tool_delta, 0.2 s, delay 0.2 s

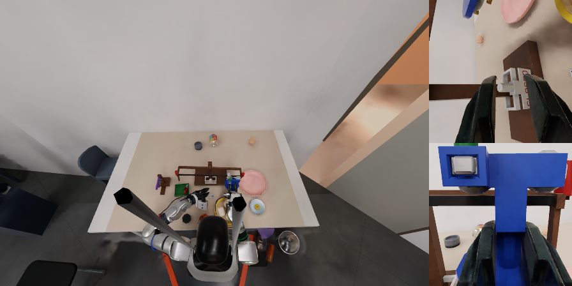R 102 867 411, 3 -28 96, 100 6 -1, 20. L -39 921 371, 73 37 57, -8 88 -46, 25. Camera 1077, 0 78 63, 100 0 0

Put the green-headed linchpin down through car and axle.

R497498508501500500480 L500500500500500500501
